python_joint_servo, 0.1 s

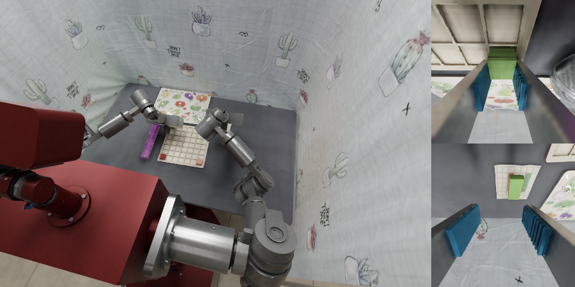R joints 148 -93 34 72 17 -88 54, 558 -186 117, 58 -1 -82, 0 100 -1, 49. L joints 20 102 142 41 -25 -80 -46, 531 83 24, 46 2 -89, -5 100 0, 23. Camera -36 -268 910, 49 11 -86, 22 -97 0
right.servo_j([2.587, -1.629, 0.590, 1.254, 0.297, -1.537, 0.937])
right.gripper.move(0.049)
left.servo_j([0.346, 1.789, 2.472, 0.710, -0.441, -1.398, -0.795])
left.gripper.move(0.023)

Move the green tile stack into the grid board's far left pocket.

left.servo_j([0.350, 1.785, 2.473, 0.722, -0.440, -1.407, -0.796])
left.gripper.move(0.011)
